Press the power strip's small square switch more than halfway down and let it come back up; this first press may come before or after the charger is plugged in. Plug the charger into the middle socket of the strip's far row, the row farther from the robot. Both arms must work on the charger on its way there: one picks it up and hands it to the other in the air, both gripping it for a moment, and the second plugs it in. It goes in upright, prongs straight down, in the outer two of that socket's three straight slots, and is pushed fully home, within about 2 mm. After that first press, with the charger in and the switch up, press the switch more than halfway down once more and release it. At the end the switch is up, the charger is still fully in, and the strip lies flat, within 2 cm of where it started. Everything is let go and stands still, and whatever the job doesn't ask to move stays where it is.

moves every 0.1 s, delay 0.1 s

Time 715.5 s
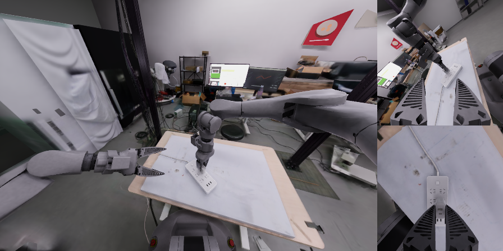C536 R521647341500600500578500563029e590544313 L473606325582546535500561421098e384557214 E500536

R500499503
R500499502
R500499502
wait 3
R500501500
R500502500
R500504500e499488503
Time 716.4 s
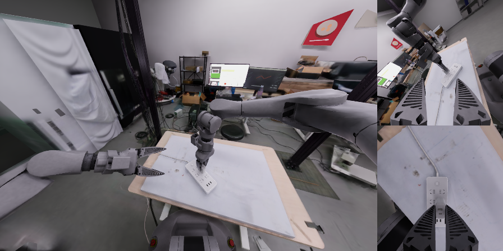C536 R521647342500600500578499563029e590544313 L473606325582546535500561421098e384557214 E500536

R499505500e499484504
R498500504
R500501502
R501502499e500491501
R501502498e500490501
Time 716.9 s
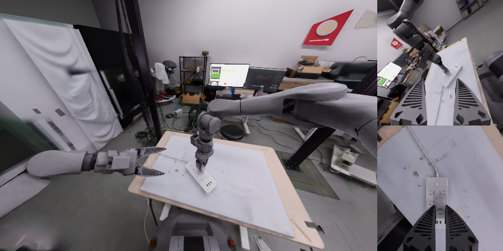C536 R520649342500600500578500562029e589540314 L473606325582546535500561421098e384557214 E500536

R499498501
hold
R501501498
hold
hold
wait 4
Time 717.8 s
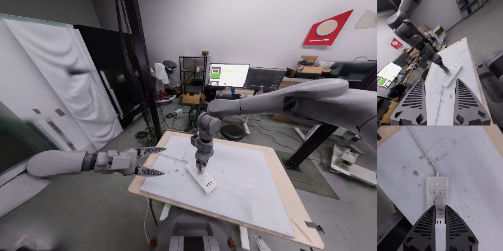C536 R520649342500600500578500563029e589538314 L473606325582546535500561421098e384557214 E500536

hold
R500501501
R500502501
R500503500e498489502
R500502499e498489502
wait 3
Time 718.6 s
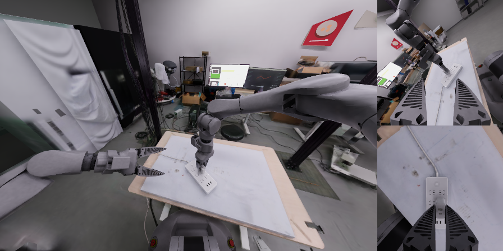C536 R520649342500600501578499563029e588535315 L473606325582546535500561421098e384557214 E500536

R500500499
R500499499
hold
Re500494501
Re500494501
R498499500
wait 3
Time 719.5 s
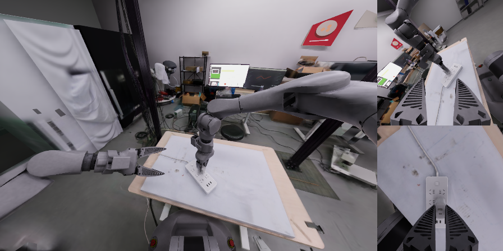C536 R521649342501600501578499563029e588534315 L473606325582546535500561421098e384557214 E500536

hold
hold
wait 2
R501501500499501501490
R501503500
R502504501
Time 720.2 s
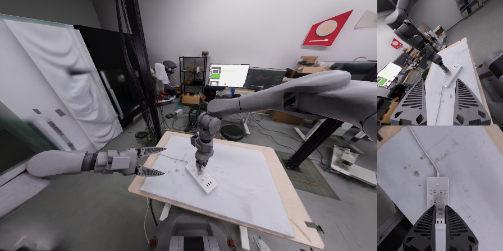C536 R520649342500600500578500562029e588533315 L473606325582546535500561421098e384557214 E500536

R501503500e498494502
R501502500e498493502
R501502501
R501502500
R501502500
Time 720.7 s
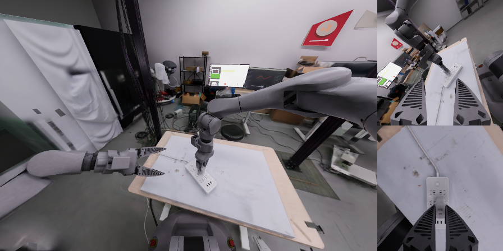C536 R520649342499600500579501562029e588532315 L473606325582546535500561421098e384557214 E500536

R501502500
R501502500
R501502500
R501502500
R501501500
R501499500
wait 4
R501502499
R501503499501500499490
R501504500
R500502500
hold
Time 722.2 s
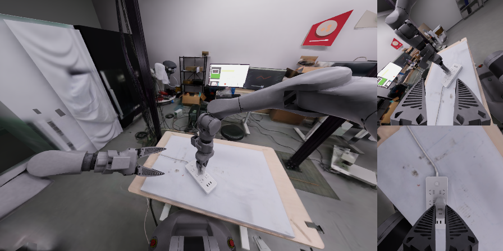C536 R521649342500600501579499562029e588531315 L473606325582546535500561421098e384557214 E500536

Re498496501
Re498496502
hold
hold
hold
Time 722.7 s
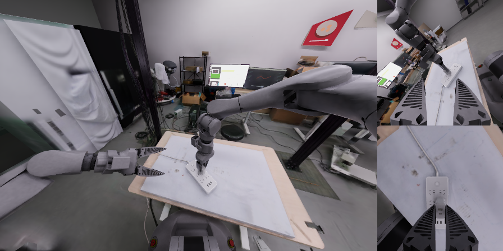C536 R521650342500600501579499562029e587531315 L473606325582546535500561421098e384557214 E500536

R499502500
R499503500
R499503500
R500504501
R500504501
R501505500
R501505500
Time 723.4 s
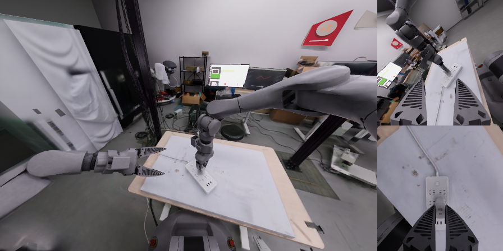C536 R520650342500600501579499562029e587531315 L473606325582546535500561421098e384557214 E500536

R501505500
R501504500e498497501
R501504500e498497501
R501503501
R501504500
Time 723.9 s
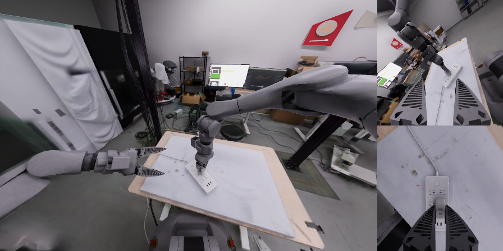C536 R520652342500600501579500562029e587531316 L473606325582546535500561421098e384557214 E500536

R501504501
R501504501
R501505501
R501505501
R501504500
R501504500
